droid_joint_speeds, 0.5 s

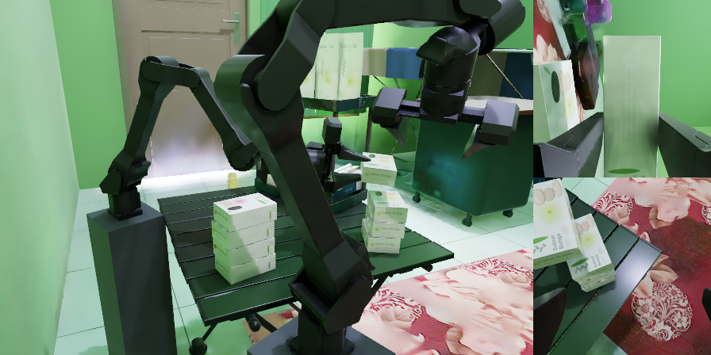R joints -15 64 71 -67 -23 -25, 261 -313 237, 55 25 -80, 30 -95 -9, 86. L joints -63 117 61 50 -19 -87, 305 -162 158, 72 -69 -9, 0 -12 99, 30. Camera -328 -551 373, 65 69 -31, 73 -69 0

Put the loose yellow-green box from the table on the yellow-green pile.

[0.00, 0.00, 0.00, 0.00, 0.00, 0.00, 0.00, -0.01, 0.14, -0.01, 0.16, -0.01, -0.05, 0.73]
